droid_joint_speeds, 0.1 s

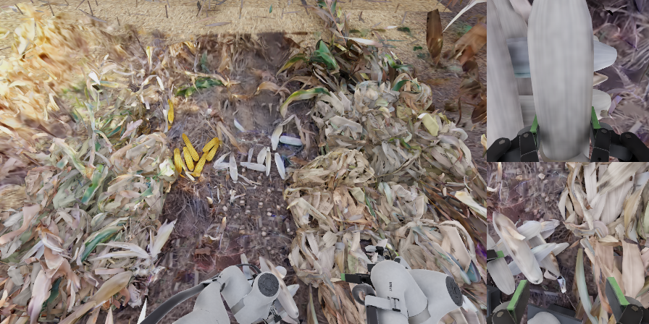R joints -28 -27 -12 -146 23 115 -51, 351 -414 586, 24 37 -90, 10 -93 -36, 90. L joints -40 -2 -8 -151 4 150 96, 294 -75 403, 4 2 -100, -56 83 -1, 56. Camera 146 -10 1547, 61 4 -79, 6 -100 0

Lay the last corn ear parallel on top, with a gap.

[0.00, 0.00, 0.00, 0.00, 0.00, 0.00, 0.00, 0.00, 0.01, 0.00, -0.01, 0.00, 0.00, 0.00, 0.00, 0.82]
